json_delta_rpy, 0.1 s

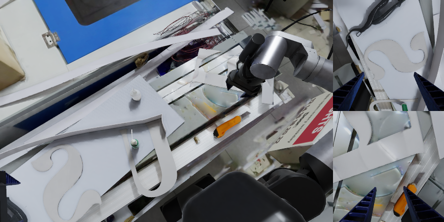R 321 -387 60, 6 -8 -99, -90 -44 -2, 57. L 363 424 206, 4 13 -99, 97 -26 0, 102. Camera 214 23 784, 25 -16 -95, -53 -85 0

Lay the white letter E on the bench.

{"right": {"position": {"x": 21.2, "y": -17.1, "z": 0.4}, "rotation": {"roll": -0.9, "pitch": -0.3, "yaw": 5.2}, "grip": 0.58}, "left": {"grip": 0.99}}
